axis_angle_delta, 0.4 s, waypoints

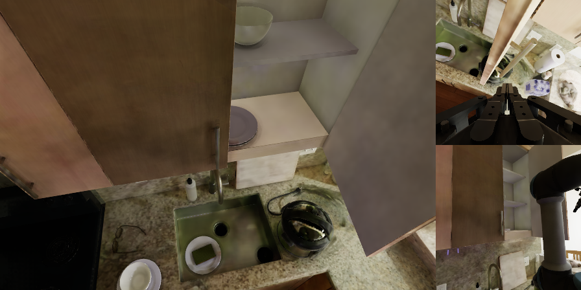R 181 -495 970, 58 -9 -81, 28 -91 30, 1. Camera 147 5 1455, 63 -16 -76, -24 -97 0

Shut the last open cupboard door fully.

position: 8.6 -11.9 -8.6; rotation: 0.64 -0.56 0.52 17.5; gripper: 0.0
